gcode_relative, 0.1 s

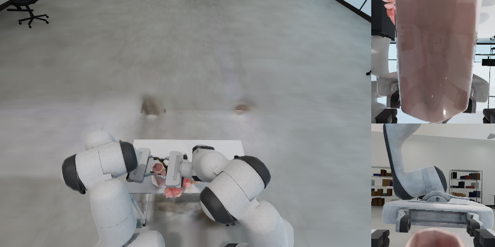R 397 180 209, 8 100 3, 100 -8 3, 78. L 410 225 205, -9 -100 3, 100 -9 -3, 78. Camera -62 66 1134, 64 -2 -77, 0 -100 2

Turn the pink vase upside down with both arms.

T1 G91 G1 X0.0 Y0.1 Z-4.1
T2 G91 G1 X-0.1 Y-0.1 Z-4.2
